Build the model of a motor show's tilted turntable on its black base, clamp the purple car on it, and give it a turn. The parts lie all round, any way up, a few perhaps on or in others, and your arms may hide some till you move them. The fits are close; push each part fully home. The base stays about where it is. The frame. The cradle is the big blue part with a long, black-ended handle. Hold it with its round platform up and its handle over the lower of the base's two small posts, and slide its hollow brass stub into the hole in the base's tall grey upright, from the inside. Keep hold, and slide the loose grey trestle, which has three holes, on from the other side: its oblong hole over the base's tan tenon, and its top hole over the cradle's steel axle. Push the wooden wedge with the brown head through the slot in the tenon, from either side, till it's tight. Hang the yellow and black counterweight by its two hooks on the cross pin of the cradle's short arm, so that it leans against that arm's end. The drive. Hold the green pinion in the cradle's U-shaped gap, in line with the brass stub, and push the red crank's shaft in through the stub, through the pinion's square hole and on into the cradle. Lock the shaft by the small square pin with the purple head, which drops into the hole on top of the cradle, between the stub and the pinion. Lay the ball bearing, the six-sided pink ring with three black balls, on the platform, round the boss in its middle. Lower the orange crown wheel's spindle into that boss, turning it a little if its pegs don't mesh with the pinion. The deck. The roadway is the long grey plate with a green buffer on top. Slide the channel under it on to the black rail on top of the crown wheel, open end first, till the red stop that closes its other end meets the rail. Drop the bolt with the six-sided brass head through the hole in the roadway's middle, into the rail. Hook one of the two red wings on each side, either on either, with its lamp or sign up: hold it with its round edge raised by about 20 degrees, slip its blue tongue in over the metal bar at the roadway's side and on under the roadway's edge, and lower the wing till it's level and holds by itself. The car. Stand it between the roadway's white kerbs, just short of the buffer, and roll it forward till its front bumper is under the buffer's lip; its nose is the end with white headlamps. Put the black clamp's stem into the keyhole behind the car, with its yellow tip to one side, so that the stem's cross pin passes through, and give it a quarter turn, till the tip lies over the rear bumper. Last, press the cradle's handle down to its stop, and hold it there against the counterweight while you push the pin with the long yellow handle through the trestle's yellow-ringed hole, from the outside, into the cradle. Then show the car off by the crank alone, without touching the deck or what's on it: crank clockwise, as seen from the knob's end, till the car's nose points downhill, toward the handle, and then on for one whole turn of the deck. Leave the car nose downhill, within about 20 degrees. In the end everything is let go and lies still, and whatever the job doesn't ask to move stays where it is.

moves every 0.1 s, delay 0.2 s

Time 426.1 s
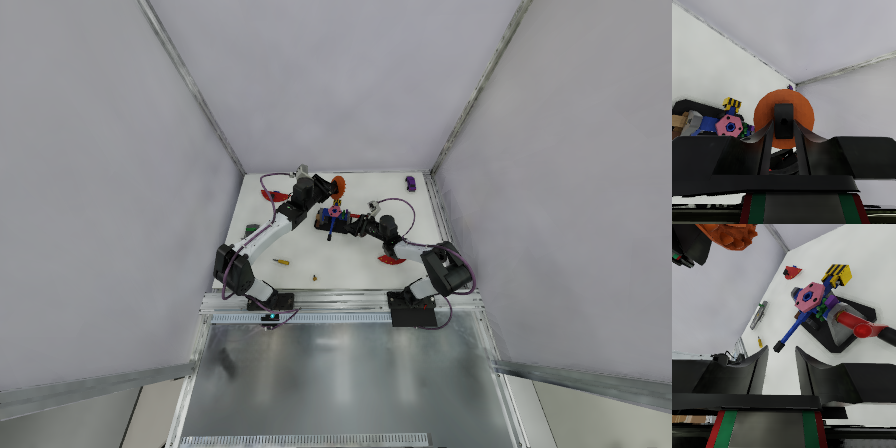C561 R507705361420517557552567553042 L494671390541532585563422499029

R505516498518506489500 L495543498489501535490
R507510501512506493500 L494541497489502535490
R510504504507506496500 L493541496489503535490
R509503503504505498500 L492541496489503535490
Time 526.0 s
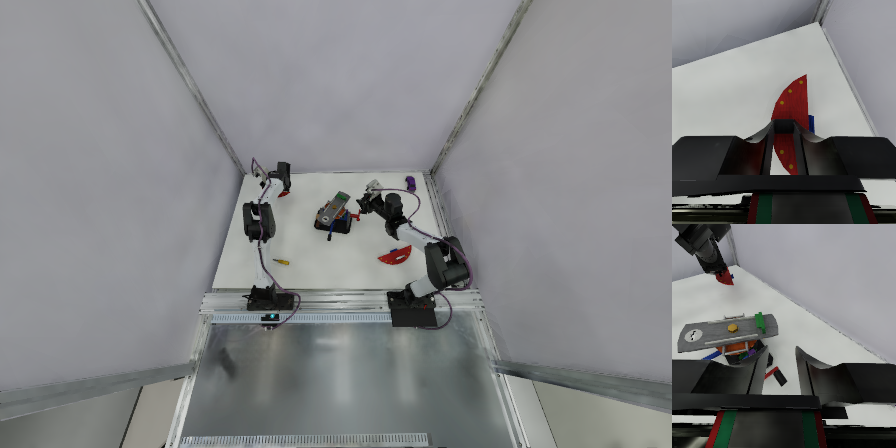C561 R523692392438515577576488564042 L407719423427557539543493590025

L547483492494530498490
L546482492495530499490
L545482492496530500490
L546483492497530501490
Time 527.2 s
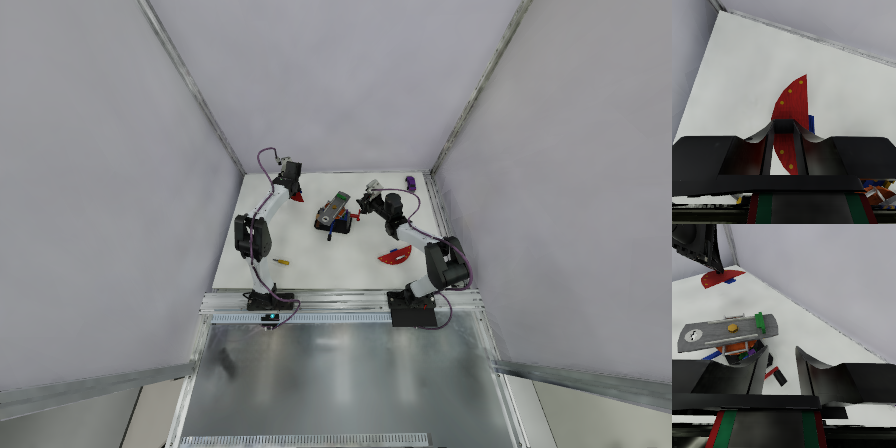C561 R523692392438515577576488564042 L440701413470565570594508533025

L545487492505530504490
L544488493506530505490
L543488493507529505490
L542490493507528505490
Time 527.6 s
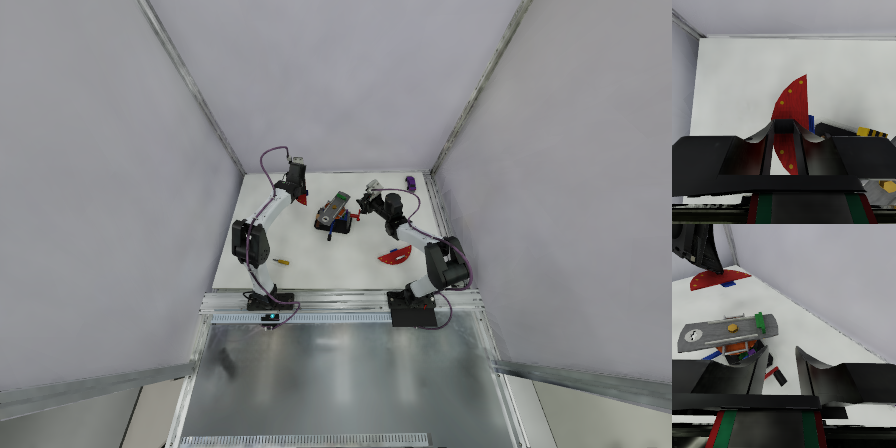C561 R523692392438515577576488564042 L451696409486563576599513507025

L541490494508528505490
L540491494509527504490
L539492494510527504490
L537493494510526504490
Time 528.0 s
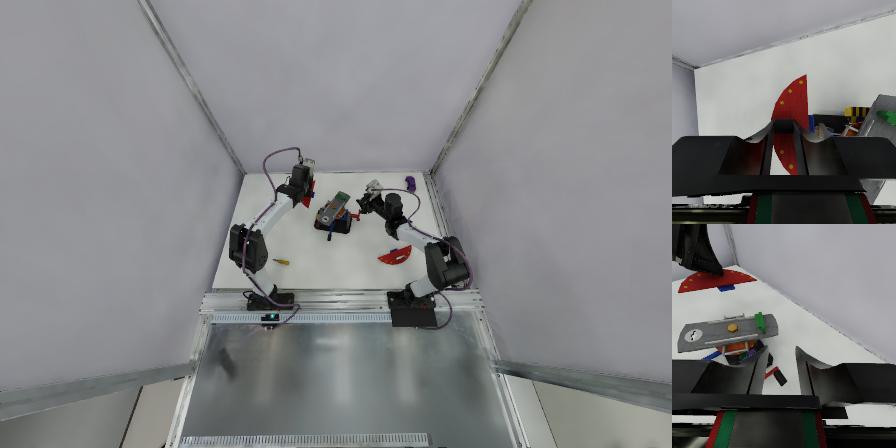C561 R523692392438515577576488564042 L460693406501560580597520484025

L536493495511526504490
L529494498509519502490
L527496498510519502490
L526497498510518502490
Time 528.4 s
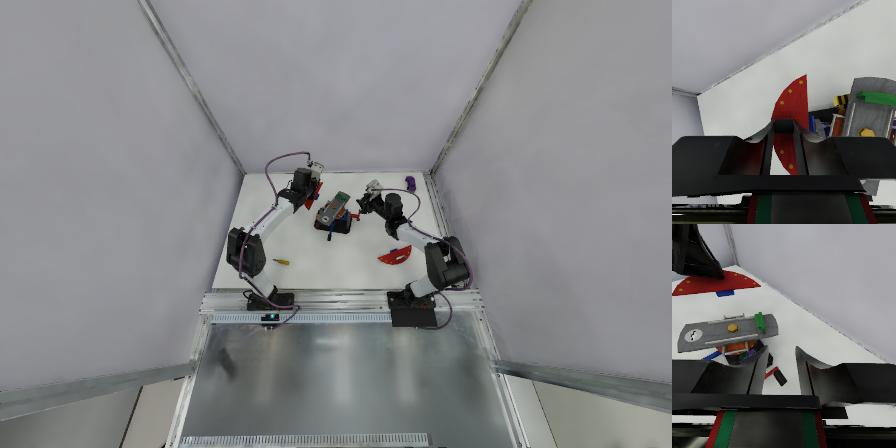C561 R523692392438515577576488564042 L466691404515556581590527465026

L523499498509516501490
L522500498508515500490
L521501499508513499490
L519502498507511498490
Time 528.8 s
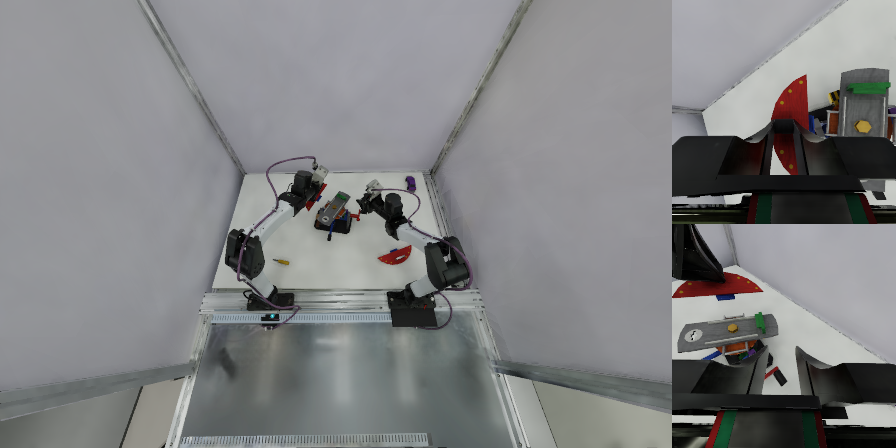C561 R523692392438515577576488564042 L470692403522554581583533456026

L518503498506509498490
L518503498505507497490
L518504497505506496490
L517504497504505496490
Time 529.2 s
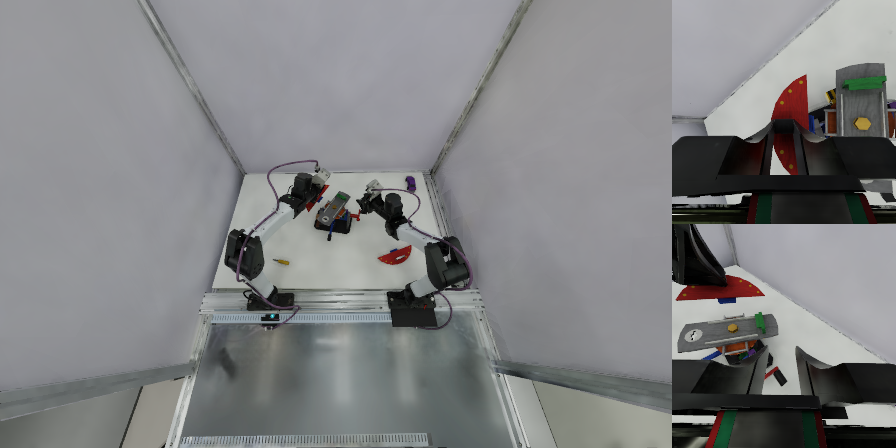C561 R523692392438515577576488564042 L471693403526552581580535451026

L515503498504505496490
L514499499504504496490
L513499499504504496490
L513500498503504496490
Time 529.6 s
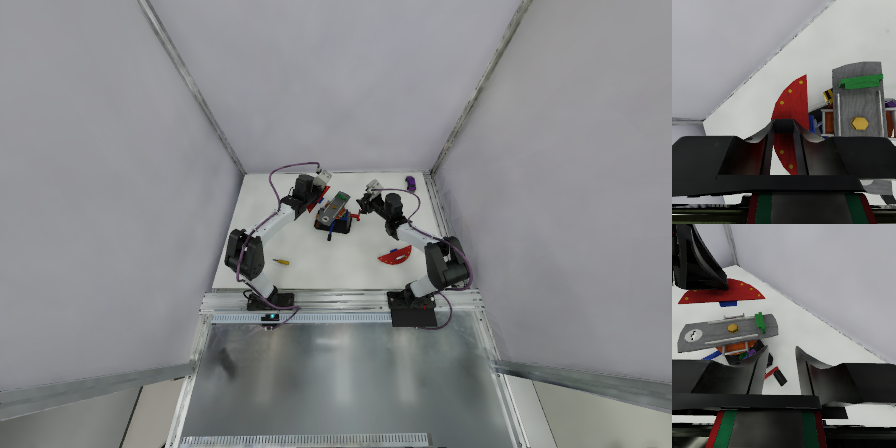C561 R523692392438515577576488564042 L472694403527551581579536451026

L513501498503504497490
L512500499503504497490
L509497500503503497490
L505495502503501497490
